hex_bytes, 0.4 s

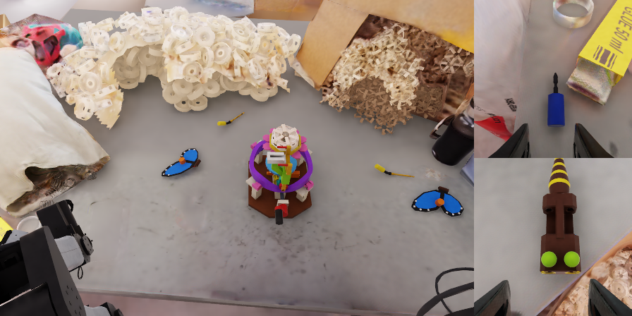R 561 717 154, 49 66 56, 73 3 -68, 55. L -461 721 262, -79 62 4, 5 1 100, 33. Camera 752, 0 78 62, 100 0 0

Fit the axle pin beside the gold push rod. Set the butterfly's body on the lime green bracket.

8028058778027EB8036D17FE8078687FC8057FBA80
